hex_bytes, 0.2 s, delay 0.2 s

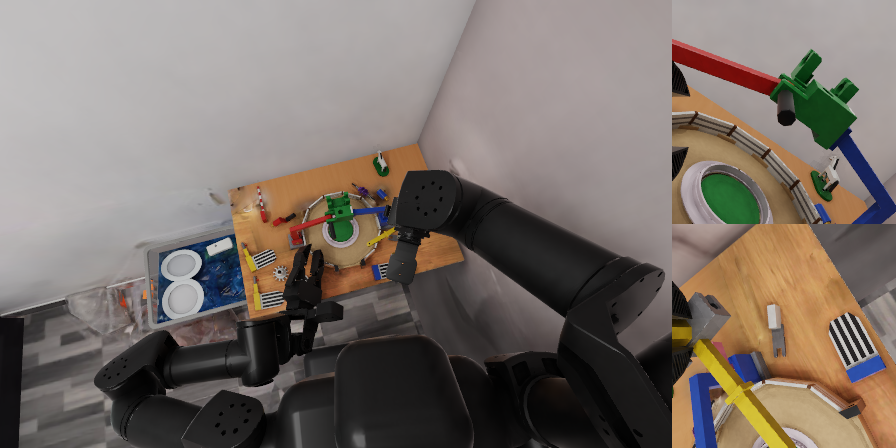R 157 693 238, 16 95 26, -96 8 28, 18. L -74 809 192, 14 22 96, 62 74 -26, 33. Camera 908, -1 95 31, 100 1 0

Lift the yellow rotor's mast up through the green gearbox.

800800800800800800FFF9998CA79C62E87165BA53
